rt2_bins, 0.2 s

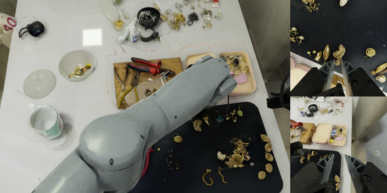R 406 -394 134, 56 7 -83, 12 -99 -1, 28. L 403 -184 12, 1 -1 -100, -50 87 -2, 16. Camera 99 -6 830, 43 -4 -90, -8 -100 0

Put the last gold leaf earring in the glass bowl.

0 128 128 128 128 128 128 169 127 129 152 130 128 128 223
